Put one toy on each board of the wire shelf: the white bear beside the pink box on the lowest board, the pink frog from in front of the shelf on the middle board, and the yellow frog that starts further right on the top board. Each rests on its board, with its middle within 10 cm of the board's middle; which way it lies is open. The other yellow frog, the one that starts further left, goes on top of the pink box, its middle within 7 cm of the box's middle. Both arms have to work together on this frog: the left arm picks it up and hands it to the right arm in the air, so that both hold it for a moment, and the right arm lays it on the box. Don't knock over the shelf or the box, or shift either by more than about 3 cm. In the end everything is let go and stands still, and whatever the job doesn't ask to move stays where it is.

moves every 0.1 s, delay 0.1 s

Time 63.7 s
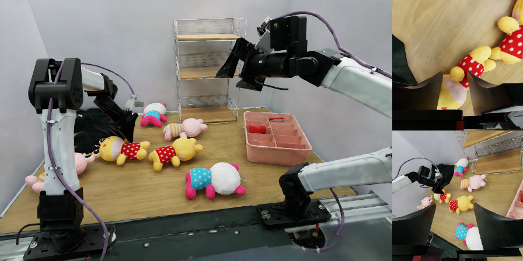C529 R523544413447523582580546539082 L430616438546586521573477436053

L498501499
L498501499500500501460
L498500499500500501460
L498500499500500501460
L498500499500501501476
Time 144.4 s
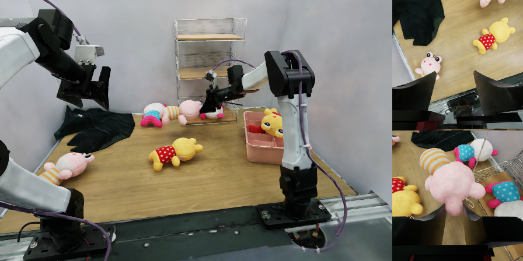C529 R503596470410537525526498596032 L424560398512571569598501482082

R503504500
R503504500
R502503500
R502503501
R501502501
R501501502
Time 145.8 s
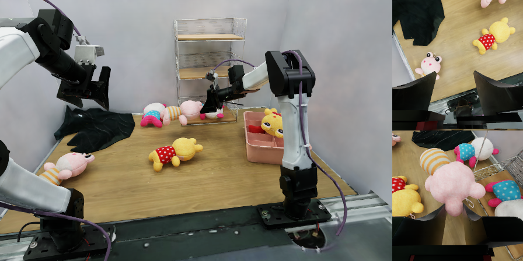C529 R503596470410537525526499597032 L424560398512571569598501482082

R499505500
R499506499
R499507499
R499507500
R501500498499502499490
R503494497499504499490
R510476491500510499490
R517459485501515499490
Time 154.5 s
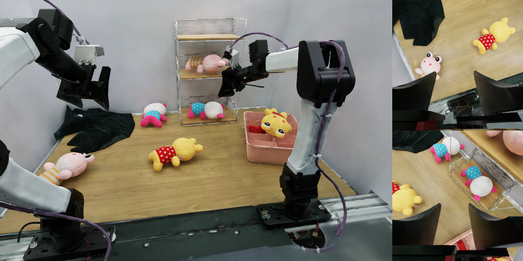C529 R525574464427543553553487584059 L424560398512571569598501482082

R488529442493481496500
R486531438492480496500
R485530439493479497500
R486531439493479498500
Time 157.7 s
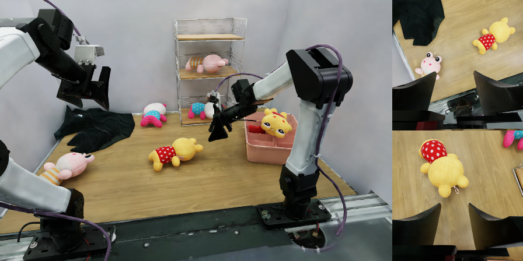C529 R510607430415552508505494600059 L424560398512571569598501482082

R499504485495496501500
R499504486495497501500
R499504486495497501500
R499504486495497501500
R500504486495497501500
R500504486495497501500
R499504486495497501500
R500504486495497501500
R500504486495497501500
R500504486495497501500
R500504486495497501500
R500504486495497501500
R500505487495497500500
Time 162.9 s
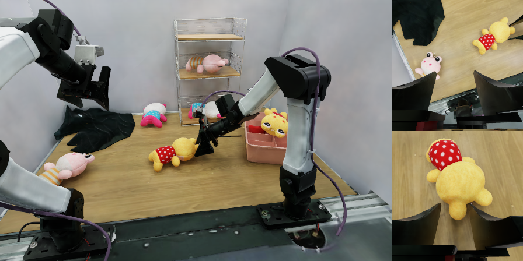C529 R496619423414551500500501600059 L424560398512571569598501482082

R501502507501503498500
R501502507501503498500
R501502507501503498500
R501502507501503499500
R500501506501503499500
R500499505
R499498505
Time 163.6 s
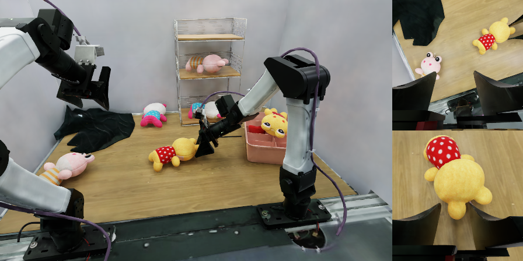C529 R497620423415552501502501600059 L424560398512571569598501482082

R499498504
R499497504
R499497504502501501460
R499497504502501501460
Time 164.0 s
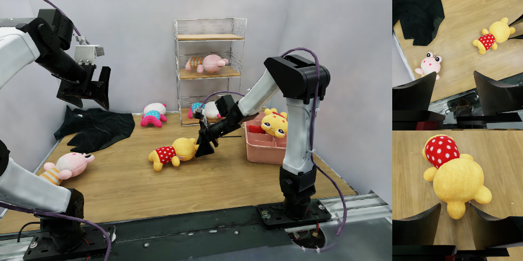C529 R497620424415552501502501600048 L424560398512571569598501482082

R499497504502501501460
R499497503502500501467
R499497503501500501468
R499497503501500501469
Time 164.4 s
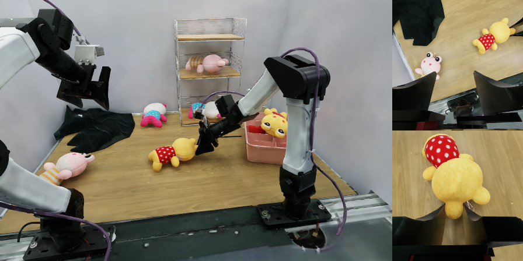C529 R497620424415552502502501600032 L424560398512571569598501482082

R499497503
R499492503
R499487503
R499473503
R499459503
R499444502
R499432502504500502490
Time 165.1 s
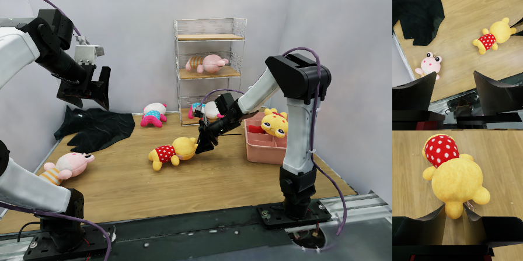C529 R497616424415553501502502600031 L424560398512571569598501482082

R500439500503500502490
R501452498
R503473496
R503486495
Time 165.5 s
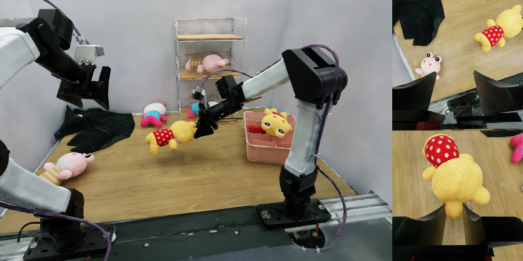C529 R496601426414552503502499600031 L424560398512571569598501482082

R502489496
R501487499
R500486500
R500485501
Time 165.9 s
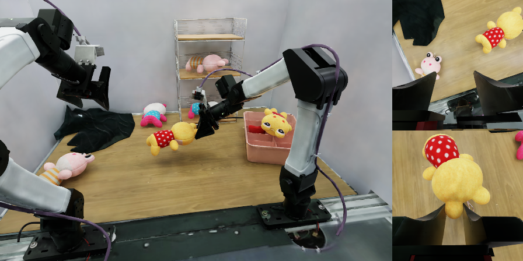C529 R497602424415553501502502600031 L424560398512571569598501482082

R499485501503500502490
R499485501503500502490
R499485502503500502490
R499485502503500502490
R499485501503500502490
R499485502503500502490
R499484502503500502490
R499485502503500502490
R499485501503500502490
R499485501503500502490
R499485502503500502490
R499485502503500502490
R499485502503500502490
R499485501503500502490
R499485502503500502490
R499485501503500502490
R499485502503500502490
R499485502503500502490
R499485502503500502490
R501478502504502502490
R503472503504504502490
R510455505506509503490
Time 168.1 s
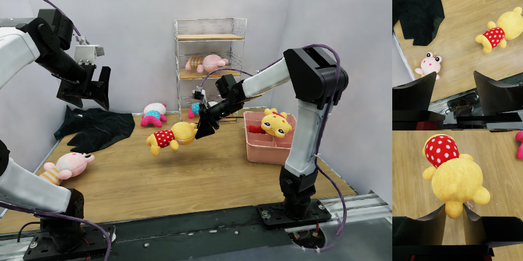C529 R497601424415553502503502600031 L424560398512571569598501482082

R516444508507513503490
R523433511508517503490
R529427515508520504490
R533428520507523504490
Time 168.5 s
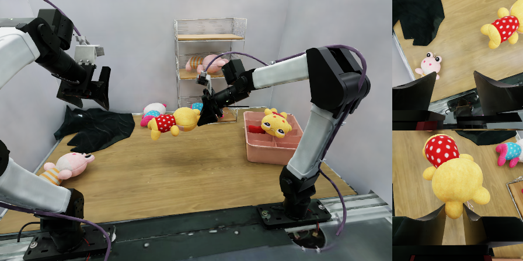C529 R501581426414548517515492599031 L424560398512571569598501482082

R534432521506524504490
R533436523504524505490
R533437525504524505490
R533437530504524507490
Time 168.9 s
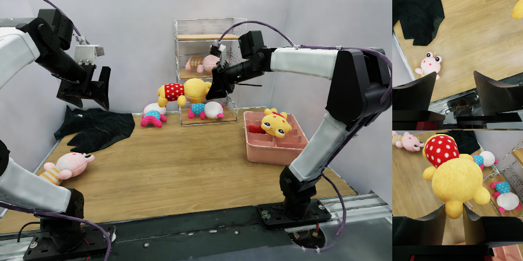C529 R510559433417541539536485592031 L424560398512571569598501482082

R532436532505524508490
R530437537506524509490
R528439541507524510490
R526443549507524511490
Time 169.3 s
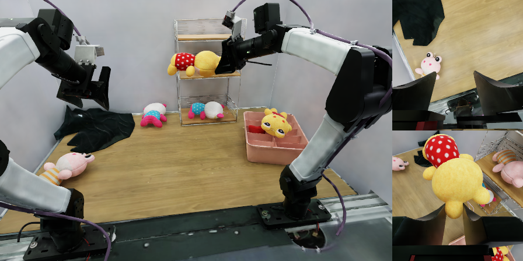C529 R518538442425529559556482581031 L424560398512571569598501482082

R524449558506524511490
R521453567507523512490
R518453572509522513490
R514460568509519511490
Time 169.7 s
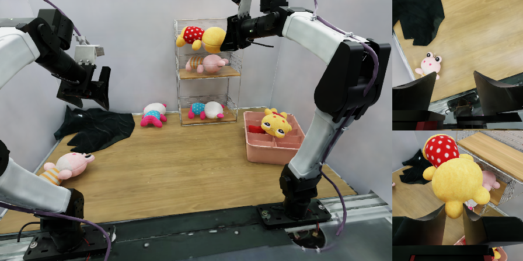C529 R523524457435520573572485568031 L424560398512571569598501482082

R511465563509515510490
R510469558508512508490
R509476543507509506490
R508480543506508504490
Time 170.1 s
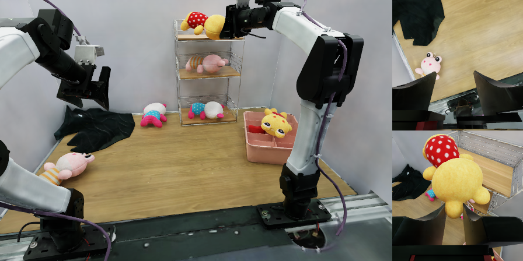C529 R524517473442513580579488560031 L424560398512571569598501482082

R505484545505506503490
R503483552505505502490
R503495555502505502490
R503508551499504501490
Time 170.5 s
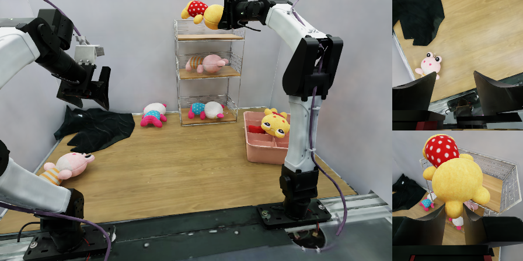C529 R522510486443506582581486557031 L424560398512571569598501482082

R503513543498504500490
R504511531498504500490
R505511524499503500490
R506511519499503500490
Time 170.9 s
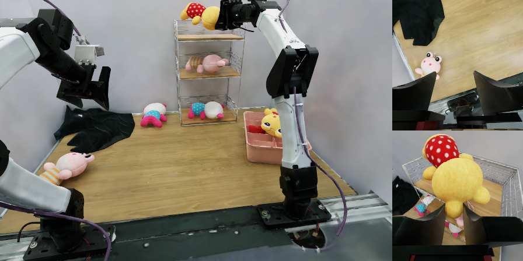C529 R521513496443508582581487557031 L424560398512571569598501482082

R506510518500503500490
R506510519501503500490
R507510517500503500490
R507510516501503500490
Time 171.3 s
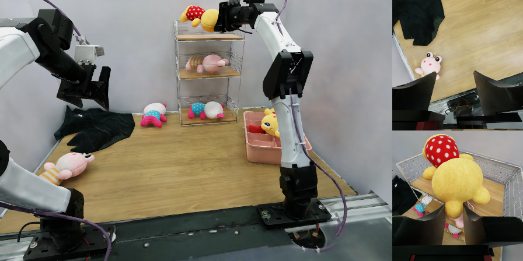C529 R520515498443509582581488557031 L424560398512571569598501482082

R508510515501503501490
R508511514501503501490
R508507511502503501490
R509498505503503501490
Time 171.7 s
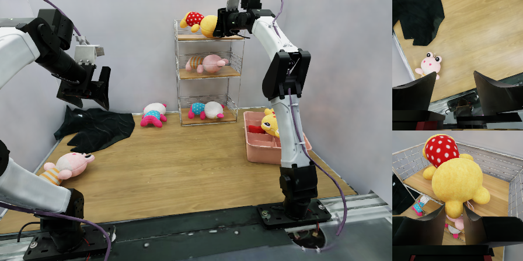C529 R520520502444509582581488557031 L424560398512571569598501482082

R509497503502503500490
R510497503502503500490
R510497503502503500490
R510497503502503500490
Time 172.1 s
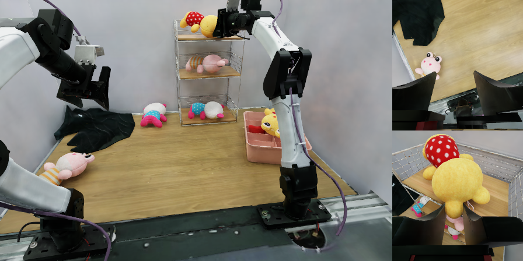C529 R520520502444509582581488557031 L424560398512571569598501482082

R510497502501503500490
R510497502501503500490
R510497502501503500490
R510497502501503500490
R510497502501503500490
R510497502501503500490
R509498502501503500490
R508498501501503500490
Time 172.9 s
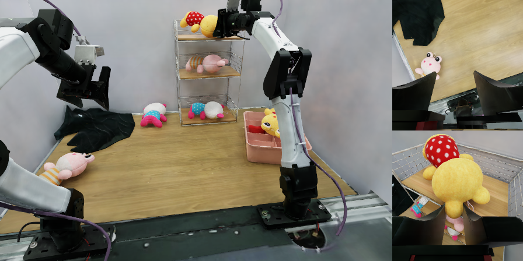C529 R520520502444508582582488557031 L424560398512571569598501482082

R506498500
R504498500
R503497501
R503497501
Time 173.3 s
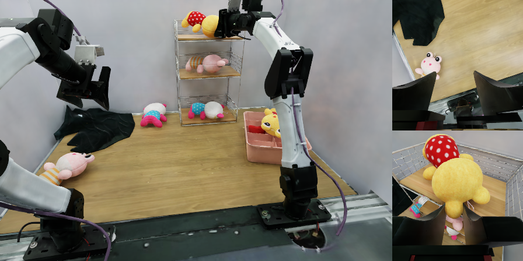C529 R521520502445508583582488556031 L424560398512571569598501482082

R503497501
R503497501
R503497500
R503497501
R503498501
R503497501
R503497501
R503497501
R503497500
R503497501501502500532
R503497501501502500532
R503497500501502500530
R502497500
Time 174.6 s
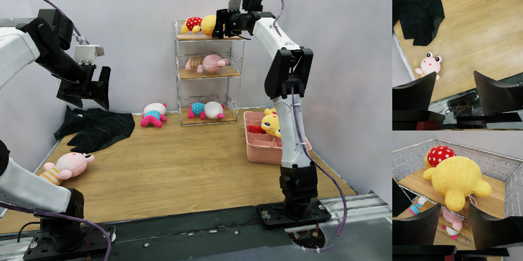C529 R522520503446508584583488555062 L424560398512571569598501482082

R500498499
R500497499
R500497499
R502494494
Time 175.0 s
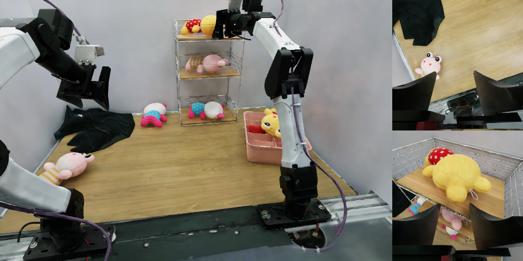C529 R522521503446509584583488555062 L424560398512571569598501482082

R505493490
R510490479
R515483469
R517481460503499501500
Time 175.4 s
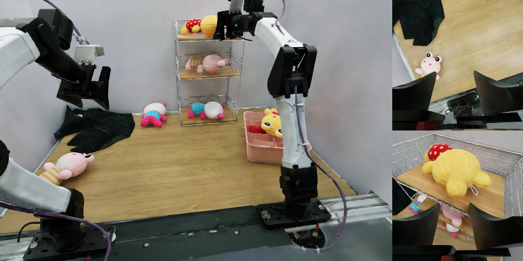C529 R524522500447511584583489554062 L424560398512571569598501482082

R516479456504498501500
R511480462505498501500
R506484465505497501500
R502489471504497501500
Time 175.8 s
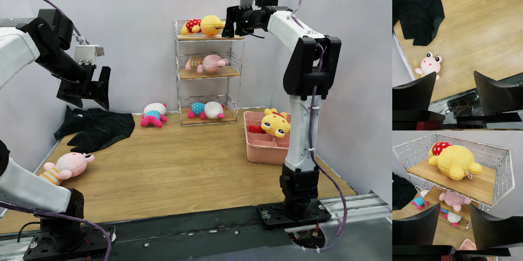C529 R532517486449510585585488552062 L424560398512571569598501482082

R501496477503497500500
R500497481502497500500
R500497485502497500500
R499496488502497500500
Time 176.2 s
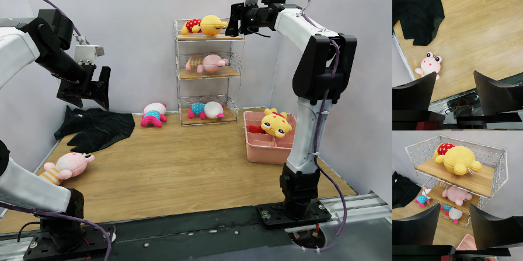C529 R533516478449509585584488552062 L424560398512571569598501482082

R498497490502497500500
R497498491502497500500
R497500491501497500500
R497500491502497500500
